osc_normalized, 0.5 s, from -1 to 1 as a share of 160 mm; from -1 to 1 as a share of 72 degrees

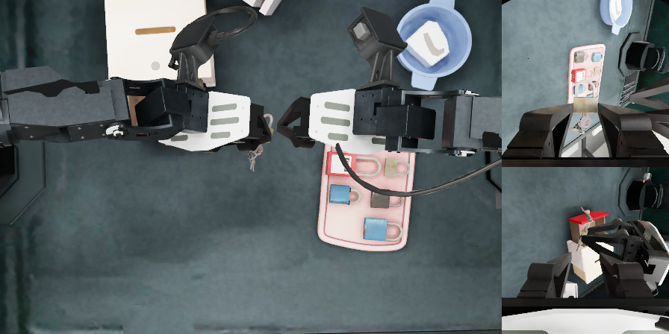R 31 -36 241, 4 64 -76, 5 76 64, 37. L 24 12 196, -10 -67 -73, 1 -74 67, 29. Camera -2 16 869, -2 0 -100, -1 -100 0

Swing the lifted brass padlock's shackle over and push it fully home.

[0.002, -0.001, 0.000, -0.001, -0.002, 0.000, -0.36, 0.036, 0.011, -0.002, 0.152, 0.405, 0.569, 1.00]
